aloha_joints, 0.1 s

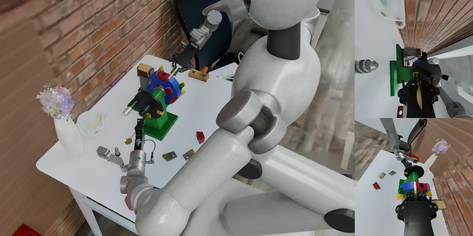R joints 90 74 -115 -107 42 -20 33, 387 -121 219, 21 86 -46, 91 0 41, 7. L joints -37 47 88 -72 -133 20 -51, 421 82 97, 46 -89 7, 0 7 100, 2. Camera -76 710 983, 32 -60 -73, -88 -47 0
[-0.652, 0.820, 1.539, -1.264, -2.317, 0.356, -0.892, 0.03, 1.566, 1.295, -2.006, -1.862, 0.737, -0.346, 0.584, 0.09]

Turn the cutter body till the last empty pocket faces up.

[-0.653, 0.839, 1.539, -1.254, -2.311, 0.373, -0.912, 0.00, 1.566, 1.295, -2.006, -1.862, 0.737, -0.346, 0.584, 0.00]
